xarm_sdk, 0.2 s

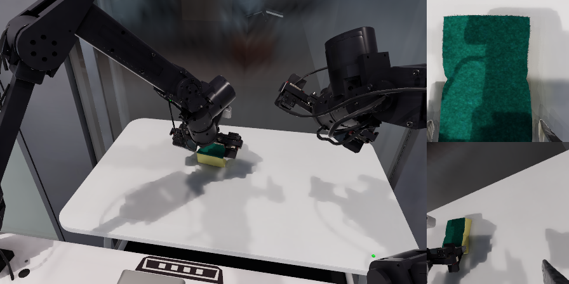R 291 -198 209, 80 16 -58, -13 -90 -42, 87. L 392 9 31, 46 -7 -88, -17 -98 -2, 86. Camera -233 -99 492, 82 13 -56, 16 -99 1
right.set_servo_cartesian([290.9, -198.2, 209.1, -143.9, -44.0, -34.8])
right.set_gripper_position(847)
left.set_servo_cartesian([392.0, 8.5, 31.2, -178.8, -27.9, -10.5])
left.set_gripper_position(835)

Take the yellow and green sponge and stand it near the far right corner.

right.set_servo_cartesian([290.9, -198.2, 208.8, -144.0, -43.9, -34.8])
left.set_servo_cartesian([404.7, 3.9, 17.9, -179.3, -28.9, -10.9])
left.set_gripper_position(850)
